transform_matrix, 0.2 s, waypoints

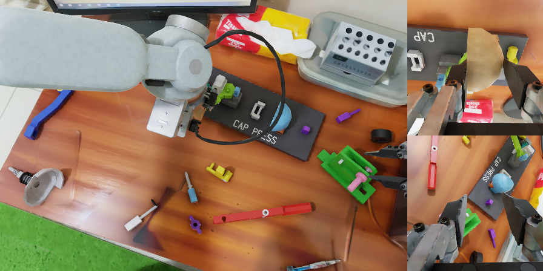R 461 -205 247, 11 61 -79, 77 45 45, 36. L 529 115 109, 26 -2 -97, 5 100 0, 36. Camera 240 4 842, 29 10 -95, 32 -95 0
right matrix: -0.629 0.770 0.106 0.461 0.653 0.450 0.609 -0.205 0.421 0.453 -0.786 0.247; gripper: 0.036
left matrix: -0.965 0.047 0.258 0.529 0.044 0.999 -0.016 0.115 -0.258 -0.005 -0.966 0.109; gripper: 0.036

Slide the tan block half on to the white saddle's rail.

right matrix: -0.630 0.770 0.106 0.461 0.653 0.450 0.609 -0.205 0.421 0.453 -0.786 0.247; gripper: 0.037
left matrix: -0.962 0.071 0.265 0.546 0.067 0.997 -0.024 0.105 -0.266 -0.005 -0.964 0.110; gripper: 0.000
